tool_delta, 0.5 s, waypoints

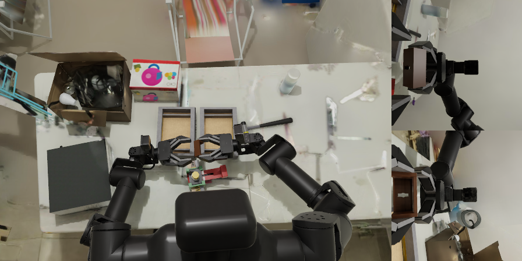R 2 1130 322, -99 12 -7, -5 16 99, 64. L -37 1137 319, 99 -11 7, 6 -16 -99, 78. Camera 1308, -1 94 33, 100 1 0

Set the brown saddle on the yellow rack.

R500500501500500500459 L501500524500500500501
